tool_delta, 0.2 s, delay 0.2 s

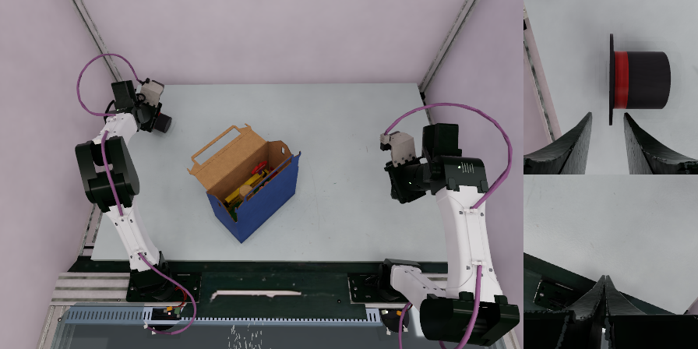R 313 737 358, -20 88 43, 91 0 42, 0. L -411 858 703, -1 69 72, 90 31 -29, 30. Camera 941, -2 87 49, 100 3 0

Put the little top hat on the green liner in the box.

R500500500500500500500 L509503502500503501501
